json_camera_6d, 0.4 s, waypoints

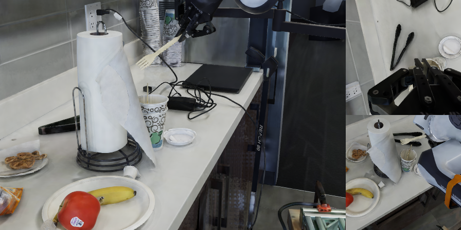R 21 -204 1104, -43 55 71, 64 74 -19, 11. Camera 502, 0 -93 -36
{"arm": {"position": [0.021, -0.204, 1.104], "rotation": [0.633, -0.377, 0.677, 0.643, 0.742, -0.189], "gripper": 0.011}}

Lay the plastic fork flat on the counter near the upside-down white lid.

{"arm": {"position": [0.047, -0.186, 1.112], "rotation": [0.862, -0.104, 0.497, 0.368, 0.801, -0.472], "gripper": 0.000}}
